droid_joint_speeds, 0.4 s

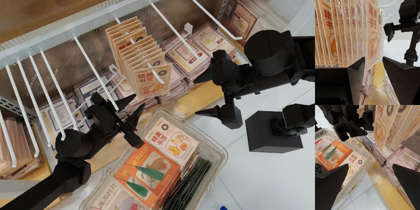R joints 1 69 67 -38 -1 0, 186 -166 251, 39 66 -65, 86 -52 -1, 86. L joints 9 116 63 60 21 -3, 268 -26 216, 24 -96 12, -97 -24 1, 34. Camera 55 29 680, 35 -19 -92, -50 -87 -1

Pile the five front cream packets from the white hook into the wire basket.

[0.00, 0.00, 0.00, 0.00, 0.00, 0.00, 0.00, -0.07, 0.05, 0.08, -0.04, -0.07, 0.01, 0.58]
